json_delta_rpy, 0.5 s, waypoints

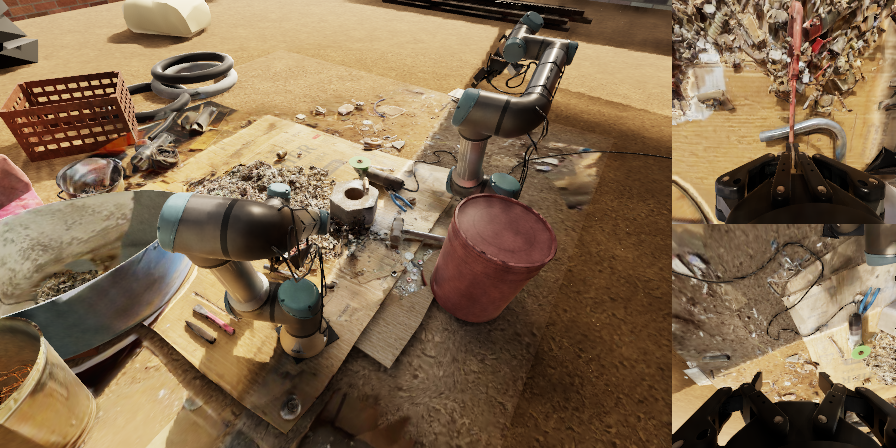R 372 -669 430, 47 -2 -88, 1 100 -1, 88. L 270 413 47, -10 24 -97, -93 -38 0, 6. Camera -548 702 1042, 60 -41 -68, -56 -83 0

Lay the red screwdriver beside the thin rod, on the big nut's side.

{"left": {"position": {"x": -48.2, "y": 117.6, "z": 20.7}, "rotation": {"roll": 2.0, "pitch": 0.6, "yaw": -0.1}, "grip": 0.00}}
